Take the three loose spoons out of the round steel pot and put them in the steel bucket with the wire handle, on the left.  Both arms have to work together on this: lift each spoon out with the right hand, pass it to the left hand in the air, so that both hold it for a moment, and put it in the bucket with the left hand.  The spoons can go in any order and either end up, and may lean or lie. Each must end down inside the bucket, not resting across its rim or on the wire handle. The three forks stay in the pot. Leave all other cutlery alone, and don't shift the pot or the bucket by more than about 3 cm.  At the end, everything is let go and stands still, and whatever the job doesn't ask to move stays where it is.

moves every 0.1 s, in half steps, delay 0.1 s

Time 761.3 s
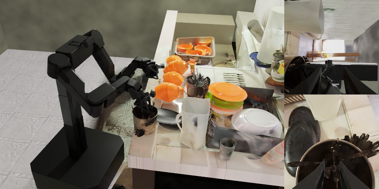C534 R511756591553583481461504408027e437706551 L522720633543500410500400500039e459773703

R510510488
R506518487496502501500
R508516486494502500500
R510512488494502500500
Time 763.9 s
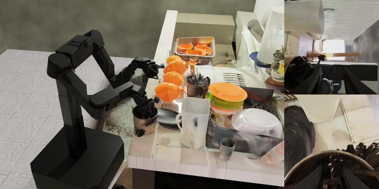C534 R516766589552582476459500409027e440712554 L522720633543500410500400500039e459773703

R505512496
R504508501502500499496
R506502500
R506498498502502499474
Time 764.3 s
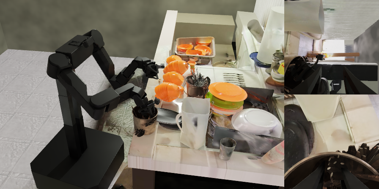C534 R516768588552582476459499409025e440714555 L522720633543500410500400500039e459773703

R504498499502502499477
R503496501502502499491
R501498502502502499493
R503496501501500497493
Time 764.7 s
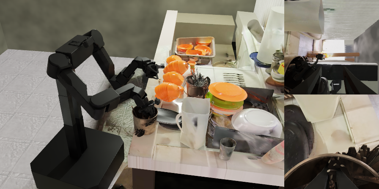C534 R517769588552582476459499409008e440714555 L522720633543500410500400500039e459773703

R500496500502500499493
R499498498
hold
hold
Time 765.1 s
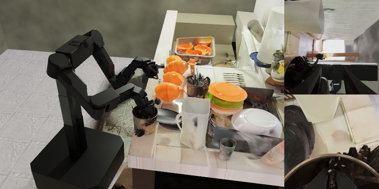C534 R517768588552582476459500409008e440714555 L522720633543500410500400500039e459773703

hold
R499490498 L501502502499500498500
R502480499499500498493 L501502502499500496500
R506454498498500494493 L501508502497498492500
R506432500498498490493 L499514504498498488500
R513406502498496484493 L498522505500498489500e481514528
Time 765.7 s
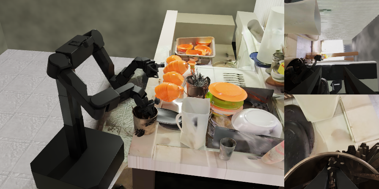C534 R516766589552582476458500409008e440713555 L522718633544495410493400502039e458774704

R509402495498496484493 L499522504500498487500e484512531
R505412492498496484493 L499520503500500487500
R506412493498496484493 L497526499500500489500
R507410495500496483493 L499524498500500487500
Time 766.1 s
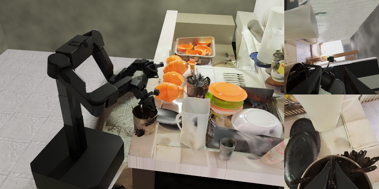C534 R518752589559578478461504408008e439706552 L522719635545488411481402503039e455776709

R507402495499494481493e483474483 L501524502500500487500
R504432494499496485493e486486486 L505524502
R501442497505498485493 L503526501499498492500
R501434502510496486493 L499520503498498482500
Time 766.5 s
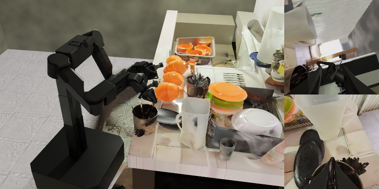C534 R519738588567571479463508408008e437703550 L521720635544482412470405505039e452778711

R502434499508496486493 L501532502501500491500
R502444499514498486493 L506532504500498489500
R502452506524498483493 L502520506499496479500
R501460508534500481493e480558492 L501532504499496479500
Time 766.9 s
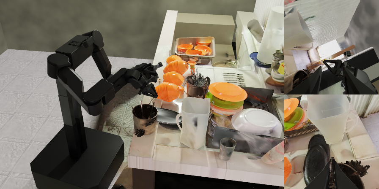C534 R521727589575565487466520408008e434704548 L520720637542473413456410507039e449779714

R495494510537502491493 L501536504499498479500
R497500514537500491493 L506538504499498481500
R501486519538500488493 L504534505499498479500
R503482525540500487493 L504534505499496479500
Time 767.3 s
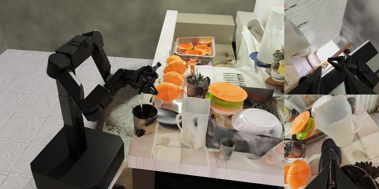C534 R521723589580559500466545417008e430716547 L519722638537462415438422509039e447780717

R505486530538500488493 L506536504499496481500
R501490527538502493493 L506534504499498481500
R500492523538504494493 L504532505501498478500
R502490523538506494493e513566546 L507528502499498479500
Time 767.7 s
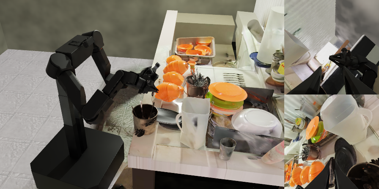C534 R522721592585552512468567433008e430729552 L519724640530453417424436509039e447780719

R502496523539508496493e515566554 L510522498498496482500
R504496522537510497493 L513514489499496485500
R503494520538510499493 L513496484496498484500
R502492518538510499493 L513486478497500486500
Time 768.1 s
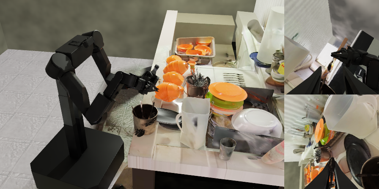C534 R522720594587547517465582456008e432741561 L518728640525448418415448507039e448779719

R501496521535506498493 L515488477497500492500
R501498519525504497493 L507490478
R501500515523504498493 L503492478497502499500
R501494515523504498493 L501492480
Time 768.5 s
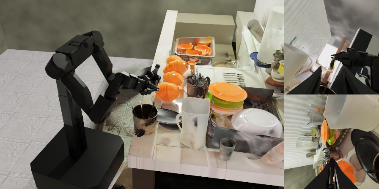C534 R523720595589542520463590476008e435748571 L520726637522446419412453507039e452777717

R502494516525506499493 L506490481499500498500
R501496519527506499493 L503488480499500496500
R501494519527506499493 L503488480
R501496515521504499493 L502492482
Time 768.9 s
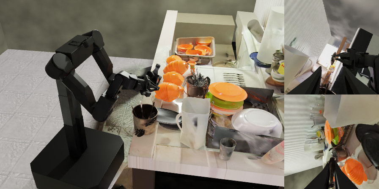C534 R523719596590538522462592495008e437753580 L521725635522446419411455506039e453777715

R500492511514502497493 L501494485
R500496506506500498493 L500496489
R499498509 L500496489
R499498509 L501496491
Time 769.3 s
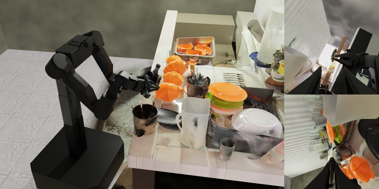C534 R523719597590536523462593503008e438755585 L521724634521446419411456506039e454776714

R499498509 L501496491
R499498509 L498496490
R498498507 L499496492
R500498506 L499500496
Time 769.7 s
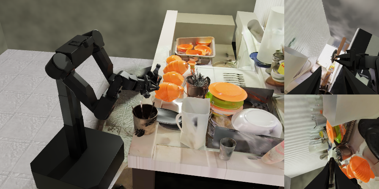C534 R523719597590536523462593503008e438755585 L521724633521445419411455507039e454776714

R499498504
hold
hold
hold
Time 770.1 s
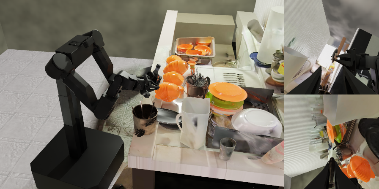C534 R523719598590536524463593503008e438755585 L521724633521445419411455507039e454776713

hold
L503484484
L505470466
L504452452497502497492
L502450448497502497492
L505472466499500498487
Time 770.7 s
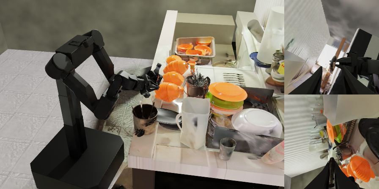C534 R523719598590536524463593503008e438755585 L522718626521445419410456507034e457775708

L500488483500502500492
L502504495501500502474e508496510
L501502497501500502478e507496512
L497502497502502499488
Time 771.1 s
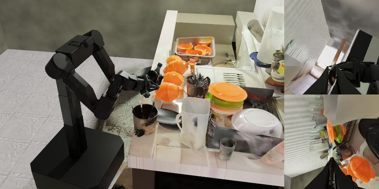C534 R523719598591536523463593503008e438755585 L523715623522444420411455507013e459773705

L495498498501502497489
L495500498501502497489
L497500497
hold
hold
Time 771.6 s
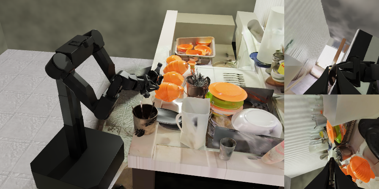C534 R523719598591536523463593503008e438755585 L523715623521444420411456507013e460773706

hold
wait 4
R500500500500500500517 L500502500
R500500500500500500517 L501502502
R495498498500500500526 L501500508501500502490
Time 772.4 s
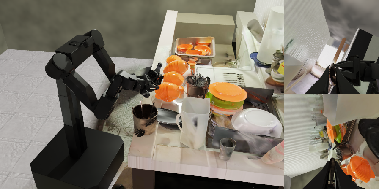C534 R523719598590536524463593503016e438755585 L523716622520445419410456507011e460772706

R488496491500502500514 L509494524501496502491
R477492489497500499507 L515494535504492501491
R470488488495500498500 L520494548506490500491
R465494487486498497500 L532492565511486502491
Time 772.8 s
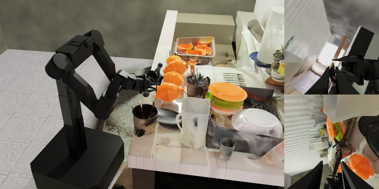C534 R521718599590536525463593502035e438755584 L524716623521449417411454505011e461772708

R465500492478494497500 L539494571517482505491
R470512500470490498500 L542492574518480504491
R475518503464488496500 L543494572523478504491
R477522506463486497500 L546494568525478506491
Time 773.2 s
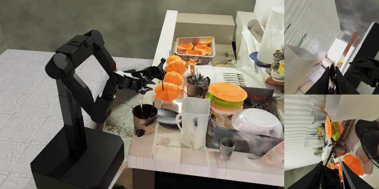C534 R516717600589537525466593485035e433753575 L532717633533463413415449489011e462771716

R477526506463486499500 L547488570525478504491
R477522508463484497500 L551484569525478504491
R477520508463486497500 L550476567524478502491
R478518504461488497500 L550476567524476502491
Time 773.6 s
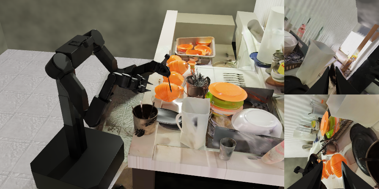C534 R512722603587541525471586458035e427749564 L543721643547486413422447467011e466768723

R481512505460486495500 L549480565524478502491
R482506502461486493500 L549482565524478502491
R483498500461488491500 L554482566525478504491
R484500502461488493500 L550484562525480506491
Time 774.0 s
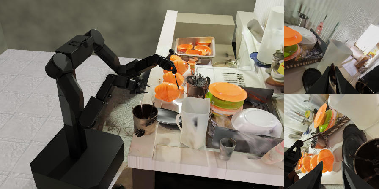C534 R508728606585547524478573435035e423743555 L553721654559505420431451446011e471762729

R482502504461486493500 L552488562527478505491
R484500504461486491500 L554494559527478505491
R482504504461486493500 L554498559526480507491
R484502504461486493500e500454477 L556498560527480509491
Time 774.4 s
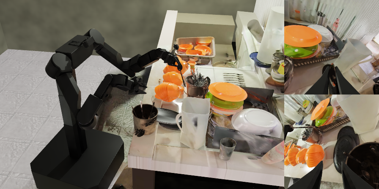C534 R505731609584550521489553416035e422734549 L563720665569524431442461428011e478754734

R484502504461486493500e501454480 L557496562528478507491
R483504506463486492500 L556496560526478507491
R482502504461486491500 L554498559527478509491
R482502504461486493500 L555504559527478509491
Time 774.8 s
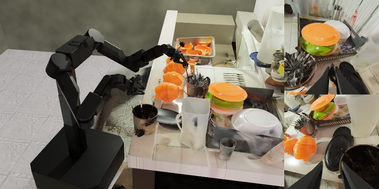C534 R501735612583552517501530405035e423726546 L573721675575542448456474414011e484745737

R483504506461484493500 L553504557526480507491
R486502507461484493500 L551524552522482509491
R484504504464486494500 L546538545520482508491
R485502505463486492500 L540558532517486506491
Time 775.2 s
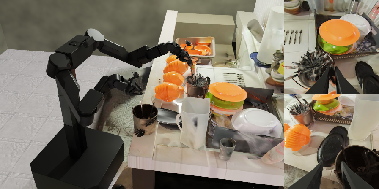C534 R498738614583554513513503401035e426716544 L583724684577554467468488406011e488736738

R483504506463486492500 L533566520513490506491
R486506507466486493500 L526568512510490505491
R488504509468486495500 L519562506506494504491
R493498505482490496500e507482502 L508542493
